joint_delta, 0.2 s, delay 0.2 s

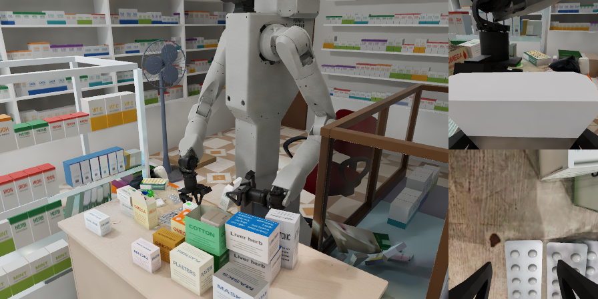R joints -23 -12 62 74 45 -30 68, 427 100 37, -5 15 -99, 95 32 0, 61. L joints -29 10 14 -87 14 -28 77, 298 216 128, 45 -89 -5, -89 -45 1, 69. Torso joints -144. Base. Head 0 66. Camera 1056 1335 813, -51 -79 -34, -84 54 0

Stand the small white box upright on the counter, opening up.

R503510500474500515479501 L500500500500500500500497
